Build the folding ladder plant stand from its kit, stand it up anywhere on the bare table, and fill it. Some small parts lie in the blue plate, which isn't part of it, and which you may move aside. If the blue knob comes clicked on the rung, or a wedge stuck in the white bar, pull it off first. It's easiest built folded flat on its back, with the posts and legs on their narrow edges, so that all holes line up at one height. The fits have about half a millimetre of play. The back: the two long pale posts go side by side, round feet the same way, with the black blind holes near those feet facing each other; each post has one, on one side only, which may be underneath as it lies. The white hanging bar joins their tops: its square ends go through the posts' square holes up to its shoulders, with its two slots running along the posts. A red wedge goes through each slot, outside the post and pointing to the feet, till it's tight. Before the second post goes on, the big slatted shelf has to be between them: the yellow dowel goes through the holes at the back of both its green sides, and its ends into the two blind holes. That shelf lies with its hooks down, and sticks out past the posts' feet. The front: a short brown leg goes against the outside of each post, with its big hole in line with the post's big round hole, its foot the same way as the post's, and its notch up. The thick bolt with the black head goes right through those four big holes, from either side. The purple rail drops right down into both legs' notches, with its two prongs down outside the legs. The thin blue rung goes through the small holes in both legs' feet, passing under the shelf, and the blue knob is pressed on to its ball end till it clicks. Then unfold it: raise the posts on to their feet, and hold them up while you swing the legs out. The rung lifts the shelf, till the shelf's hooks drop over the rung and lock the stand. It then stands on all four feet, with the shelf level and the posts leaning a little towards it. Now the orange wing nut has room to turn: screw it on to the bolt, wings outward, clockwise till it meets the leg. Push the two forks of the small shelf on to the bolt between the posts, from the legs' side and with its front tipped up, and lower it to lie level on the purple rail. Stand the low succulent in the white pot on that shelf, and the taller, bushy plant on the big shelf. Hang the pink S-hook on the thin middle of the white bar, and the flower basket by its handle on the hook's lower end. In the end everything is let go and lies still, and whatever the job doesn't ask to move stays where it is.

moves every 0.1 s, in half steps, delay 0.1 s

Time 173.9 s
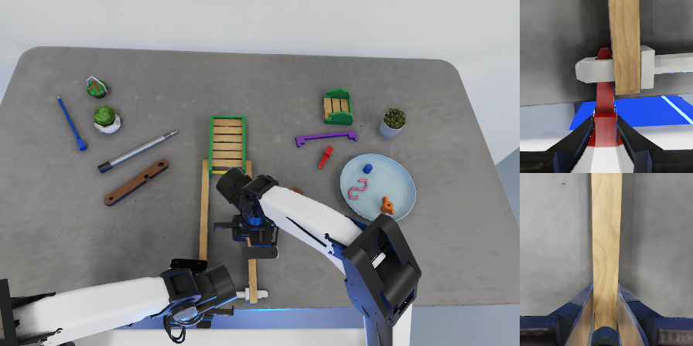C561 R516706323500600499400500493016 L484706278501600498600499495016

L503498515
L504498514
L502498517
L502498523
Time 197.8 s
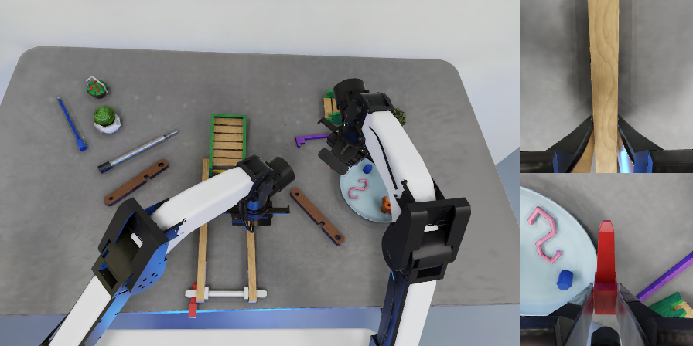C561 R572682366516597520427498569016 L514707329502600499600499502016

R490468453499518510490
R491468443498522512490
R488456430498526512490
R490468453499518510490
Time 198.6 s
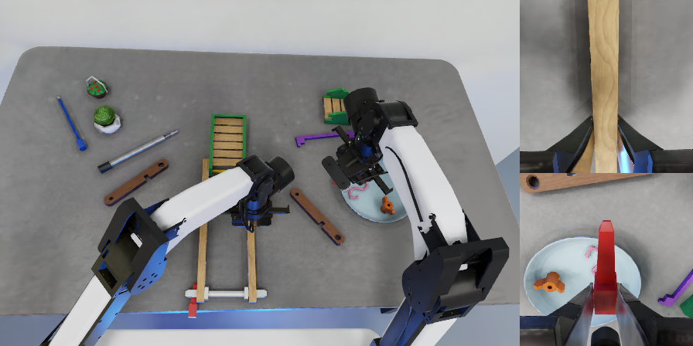C561 R570670346512598514448494585016 L514707329502600499600498502016

R486470423495532512490
R485476430497528510490
R484480429495530512490
R482484425495534512490
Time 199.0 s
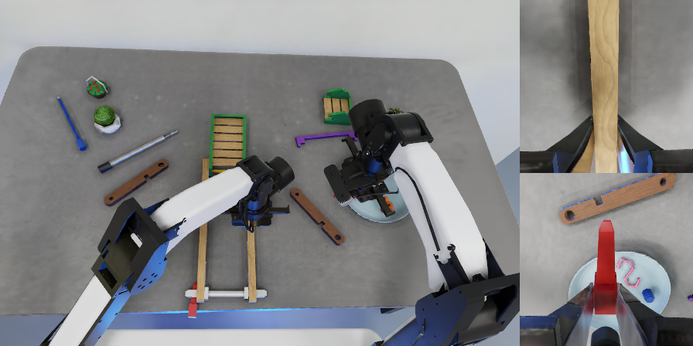C561 R568665332509599510464494593016 L514707329502600499600498502016

R485486437494530510490
R483488436495532509490
R481490429494536510490
R483490442495528509490
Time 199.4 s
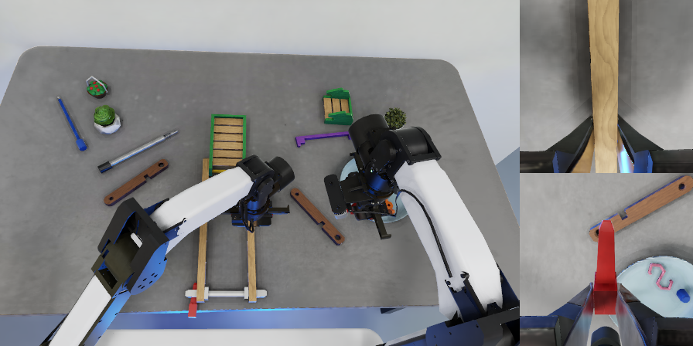C561 R566663320506600505483497598016 L514707329502600499600498502016

R481494442494530508490
R477496434494536508490
R472494422491544508490
R470496423491546508490
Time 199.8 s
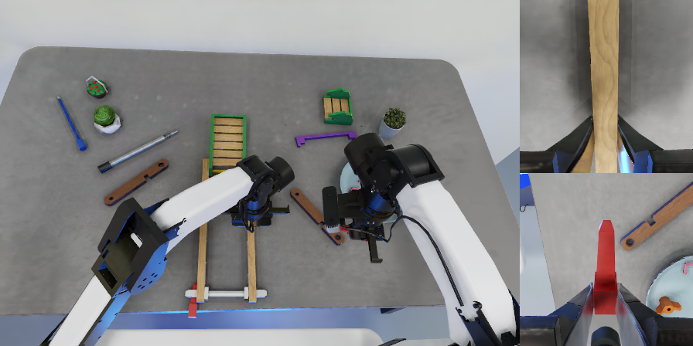C561 R562663309504600499503501600016 L514707329502600499600498502016

R468498429489546507490
R467496433491548505490
R466496438489548504490
R465498439489548504490
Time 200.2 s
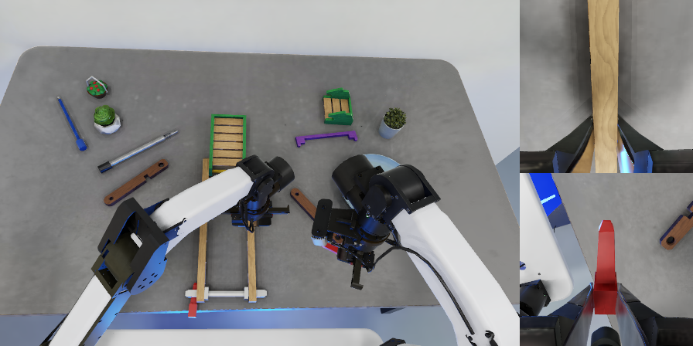C561 R556662297501600492529507595016 L514707329502600499600498502016

R462502445490548502490
R461504449490548499490
R459506455490548499490
R458508457488548498490
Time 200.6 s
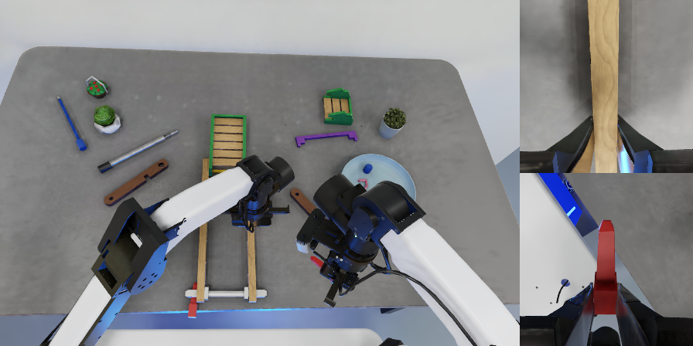C561 R549663287499599485554513583016 L514707329502600499600498502016

R457516461490546497490
R454524467491546495490
R452536473491546495490
R451544475492548494490
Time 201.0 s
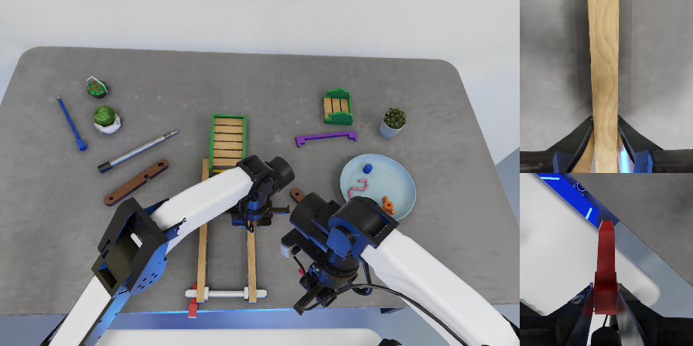C561 R541667280499598478575515565016 L514707329502600499600498502016

R448552478492548494490
R447556479494546492490
R465536489497530497490
R467538493498528496490
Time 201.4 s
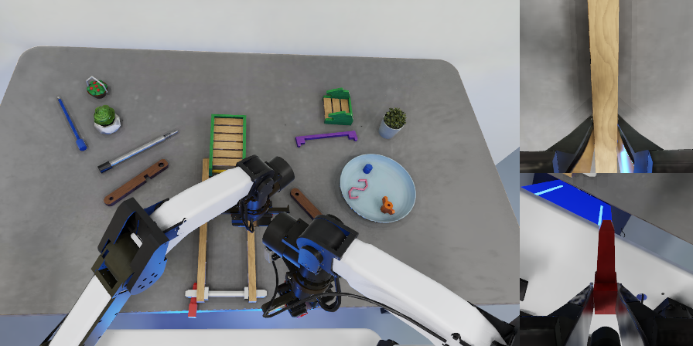C561 R533677276499596473590513542016 L514707329502600499600498502016

R464548490497530495490
R465546489497528495490
R464548493497528495490
R462554492496530492490
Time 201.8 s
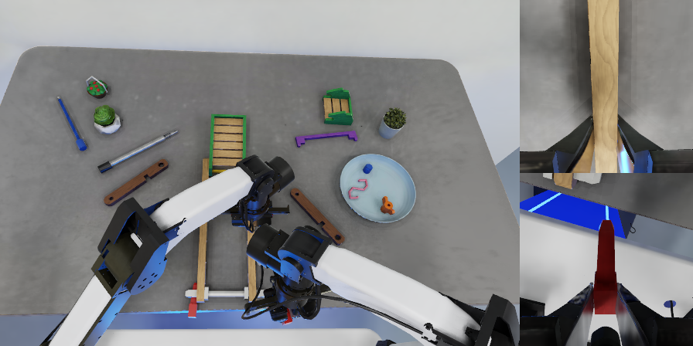C561 R527686274499595470596509526016 L514707329502600499600498502016

R465554492498528493490
R473544495500522497490
R480538499500514500490
R486534498500510500490
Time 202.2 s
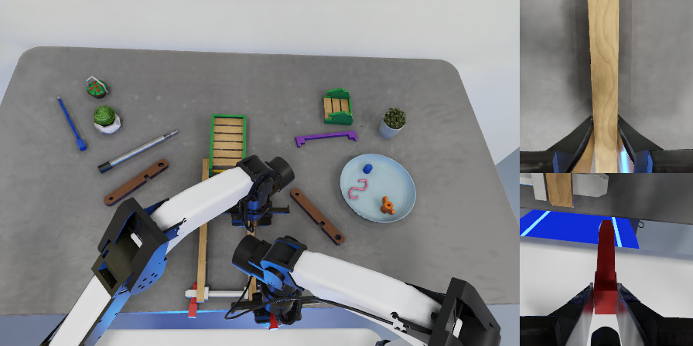C561 R522695273500595468599504512016 L514707329502600499600498502016

R487526500500508500490
R490520499
R493516499
R496514499
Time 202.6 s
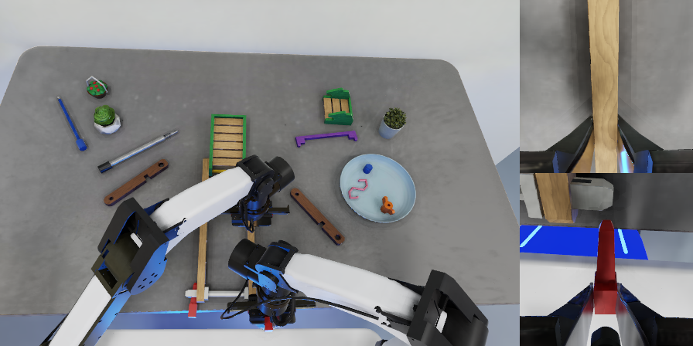C561 R521700273499595468600503508016 L514707329502600499600498502016

R497514500
R497516500
R497516500
R497510500
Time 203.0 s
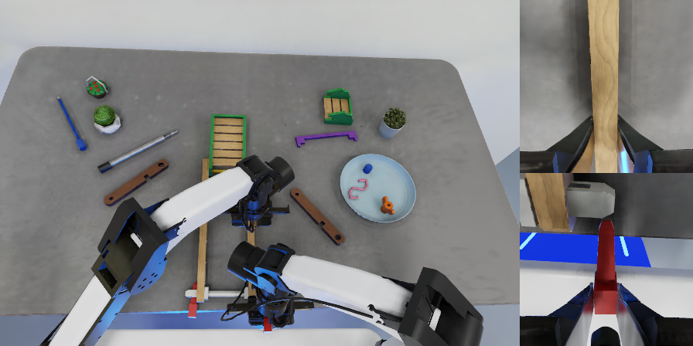C561 R521703273499595467600503507016 L514707329502600499600498502016

R497504500
hold
hold
hold
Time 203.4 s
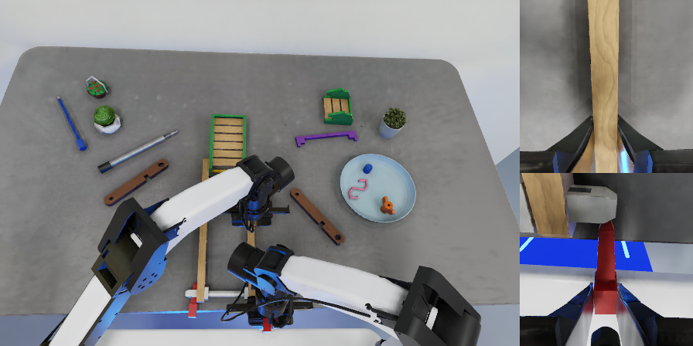C561 R521704273499595468600503507016 L514707329502600499600498502016

hold
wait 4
R496498502503500500490
R493500502504500498490
R490502502505498497490
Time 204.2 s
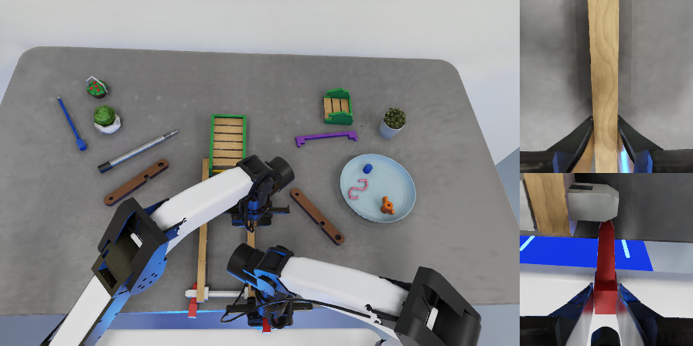C561 R520704272499595468600504507016 L514707329502600499600498502016

R492504504505498497490
R493506505507498495490
R493506505507498495490
R493506505507498495490
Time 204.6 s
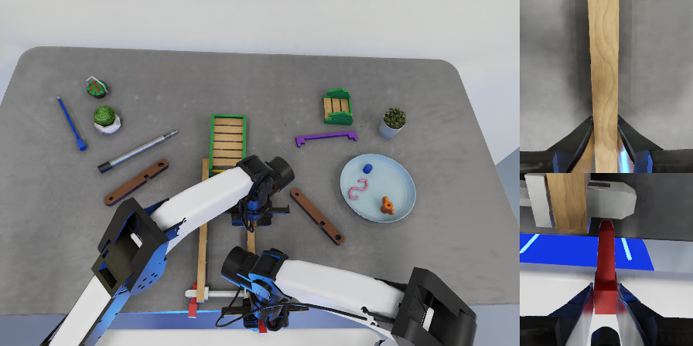C561 R518705272500595470600502509016 L514707329502600499600498502016

R493504505507498495490
R498504506505500497490
R501502506
R499502510
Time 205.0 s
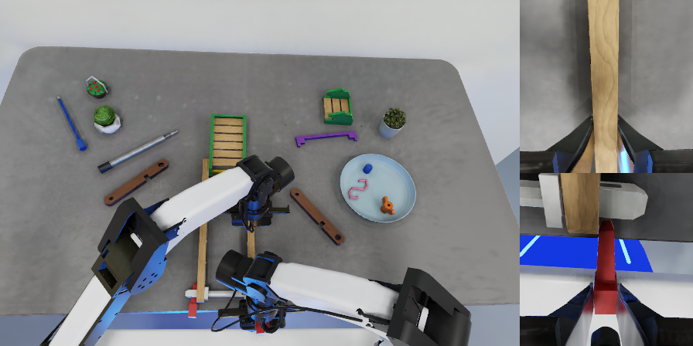C561 R517705272502596473600500510016 L514707329502600499600498502016

R500502516
R499502523
R499502526
R500502528
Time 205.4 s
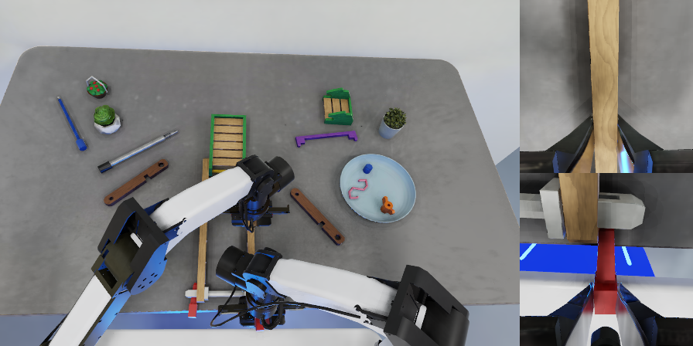C561 R517705274502596472600500508016 L514707329502600499600498502016

R499502533
R499502538
R499500536506496499490
R499500526
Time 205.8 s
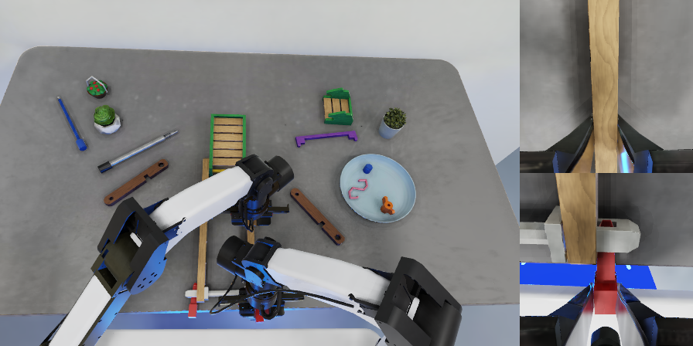C561 R517705278502596472600500508016 L514707330502600499600498502016

R499500523 L501500496
R498500527 L501500496
R497500529 L501500496
R498500524 L501500496
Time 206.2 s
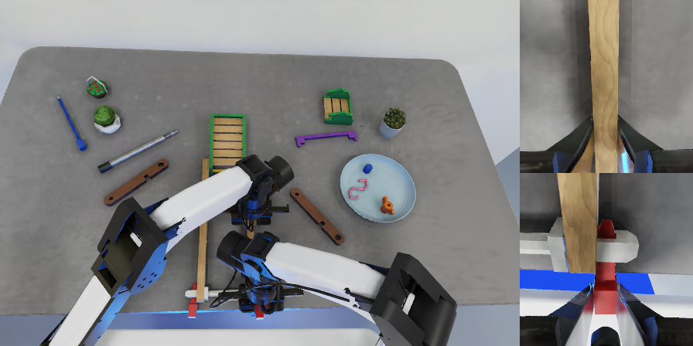C561 R517705280503596471600500510016 L514707330502600500600498502016

R498500530507500501490 L501500493
R499500533507500501490 L502500491
R497502531507500501490 L502500488
R497502526508500499490 L503500484494500501490
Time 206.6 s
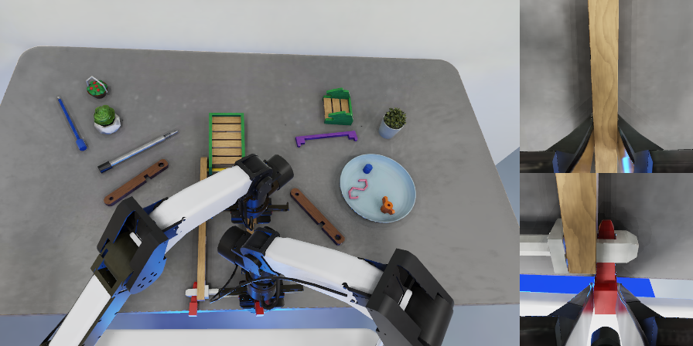C561 R517705281503595469600500509016 L514707331502600502600498503016

R496502523510500501490 L504500483493500499490
R498502522510500501490 L504500483493500499490
R498502522510498501490 L504500483493500499490
R498502522510498501490 L504500483493500499490
R496502523510500501490 L504500483493500499490
R498502522510500501490 L504500483493500499490
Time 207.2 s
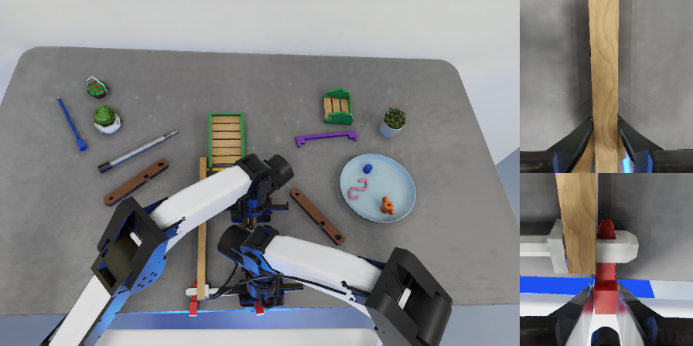C561 R517705282503595469600500509016 L514707332501600502600498503016

R498502522510500501490 L503500484493500499490
R498502522510498501490 L502500486494500498490
R498502522510498501490 L503500484494500498490
R498502522510500501490 L504500485494500498490
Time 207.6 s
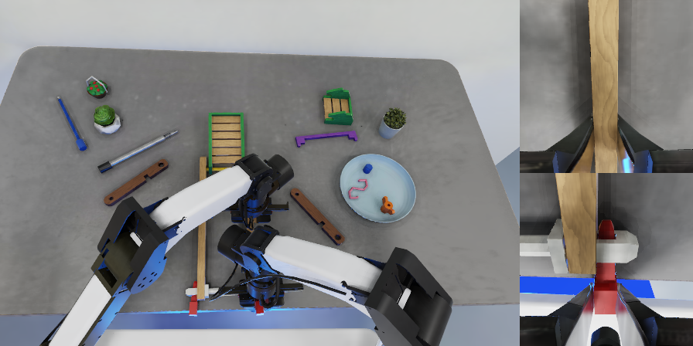C561 R517705282503595469600500509016 L514707332501600503600498503016

R498502522510500501490 L502500486493500499490
R498502522510500501490 L503500484493500499490
R498502522510498501490 L503500484493500499490
R496502523510498501490 L502500486493500499490
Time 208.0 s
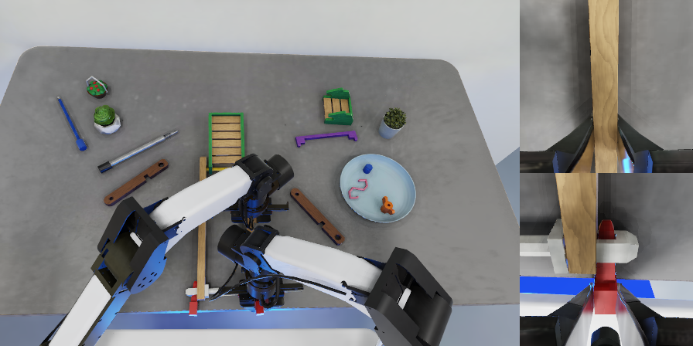C561 R517705282503595469600500509016 L514707332501600503600499503016

R498502522510498501490 L503500484493500499490
R498502522510500501490 L503500484494500498490
R497502516510500501490 L503500484494500498490
R497500510510500501490 L503500487494500498490
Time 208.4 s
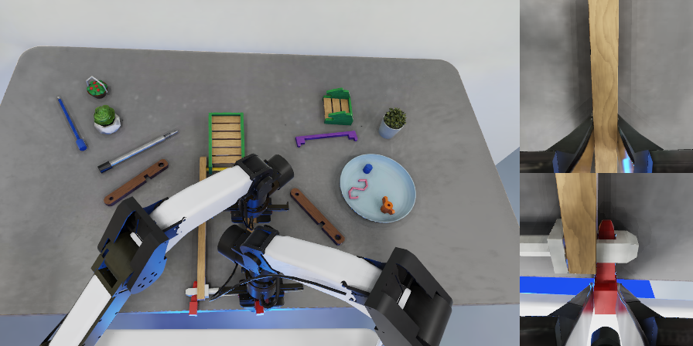C561 R517705282503595469600500509016 L514707332501600503600499503016

R498500506510500501490 L502500486493500499490
R497500500507500501490 L503500484493500499490
R497498495 L503500484493500499490
R498496490 L503500487494500498490
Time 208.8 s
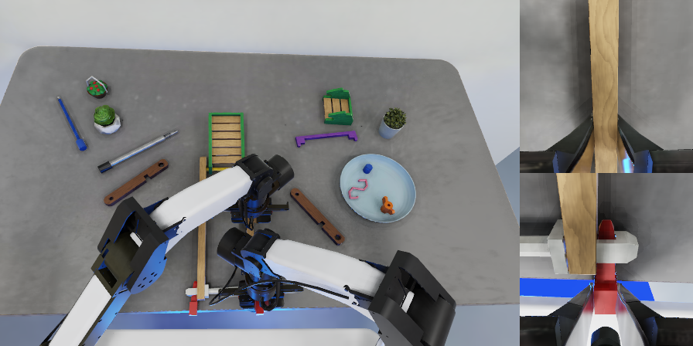C561 R517706282503596473600499510016 L514707332501600503600499503016

R498496493 L503500487494500498490
R498496496 L503500487494500498490
R497496503 L503500487494500498490
R498496509 L503500487494500498490
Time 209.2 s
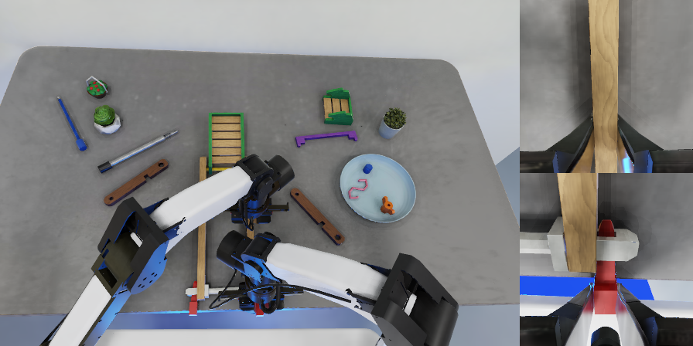C561 R517706281503597474600499509016 L514707331501600503600499503016

R498496509 L503500487494500498490
R497498516 L502500488494500498490
R498498522 L502500488494500498490
R496498520 L503500490494500498490
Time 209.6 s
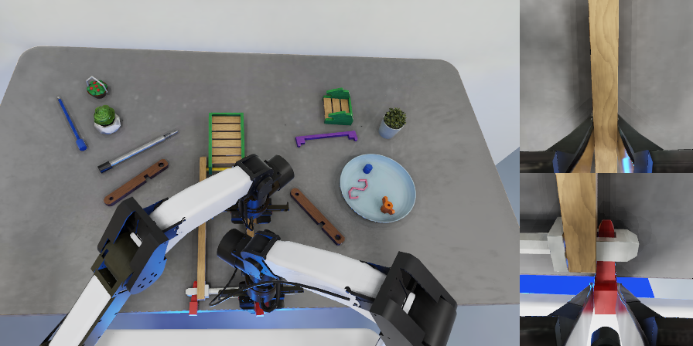C561 R517705281503596472600500509016 L514707331501600502600499503016

R496500520 L503500490494500498490
R498500524506498499490 L502500488494500498490
R496500523507498501490 L502500488494500498490
R496500523509500502490 L503500490494502498490
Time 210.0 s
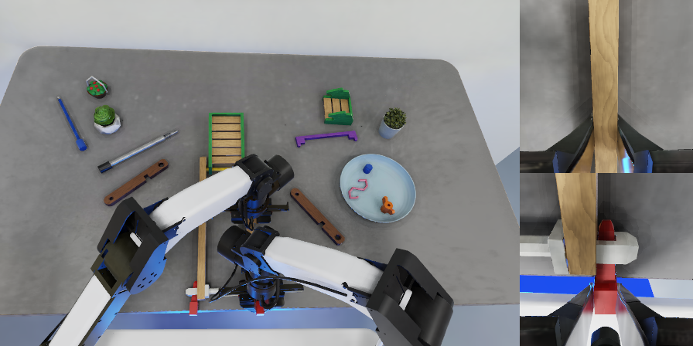C561 R517705281503595470600499510016 L514707331501600502600499503016

R496500523509500502490 L502500488493502499490
R496500523509500502490 L502500488493502499490
R496500523509500502490 L502500488494502498490
R496500523509500502490 L502500488
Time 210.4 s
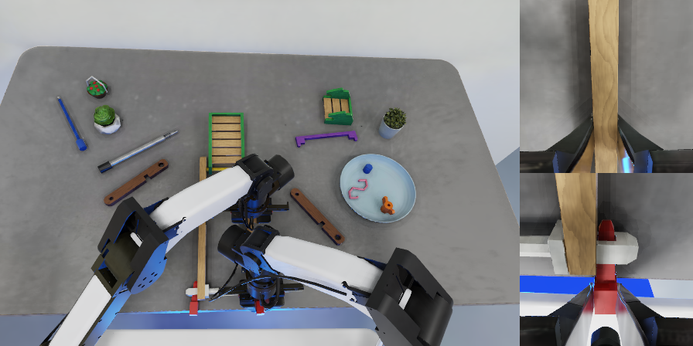C561 R517705282503595469600500509016 L514707331501600502600499503016

R495502522510500501490 L502500488
R495502522510500501490 L502500488
R496500523510500501490 L503500487
R496500523510498501490 L502500488
R496502523510498501490 L502500488
R496502523510500501490 L502500488
R496502523510500501490 L502500488
R497502516510500501490 L502500488
R497502510510498501490 L503500490
R496502507510500501490 L502500488
